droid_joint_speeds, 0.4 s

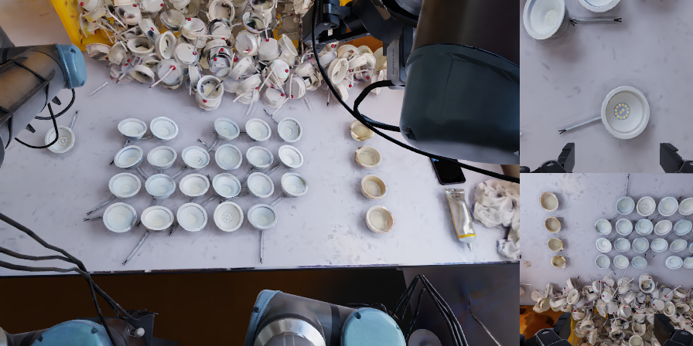R joints 76 -123 93 -87 -83 -12, 350 -160 527, 45 1 -89, 0 100 1, 87. L joints 98 -71 105 -124 -90 -54, 542 445 86, 0 0 -100, -88 47 0, 88. Camera 1 3 861, 44 -10 -89, -5 -100 8

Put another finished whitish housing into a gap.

[0.00, 0.00, 0.00, 0.00, 0.00, 0.00, 0.00, 0.29, 0.18, -0.27, 0.08, 0.00, 0.23, 0.00]
